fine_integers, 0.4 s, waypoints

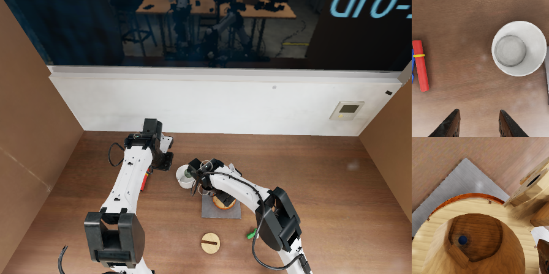R 363 -7 95, 30 -38 -87, -77 -64 2, 92. L 400 243 215, 34 -6 -94, -17 -98 0, 30. Camera -45 70 889, 66 1 -75, 3 -100 1
36259,-723,9529,25777,-11938,6543,9209,40038,24325,21532,30567,-2669,5384,2969

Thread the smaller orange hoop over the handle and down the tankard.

35551,226,14505,25761,-11906,6621,9280,40045,24322,21530,30565,-2678,5402,3034
